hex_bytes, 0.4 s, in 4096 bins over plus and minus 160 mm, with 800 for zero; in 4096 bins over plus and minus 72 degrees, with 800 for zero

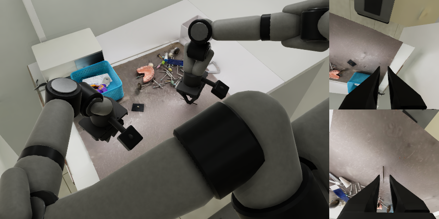R 84 787 604, 0 100 0, -43 0 -90, 24. L -144 683 403, -1 100 1, -65 0 -76, 18. Camera 811, 0 81 58, 100 0 0

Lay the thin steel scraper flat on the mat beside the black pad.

7F57DF8648058017FDBC58008057FF800800800C9C
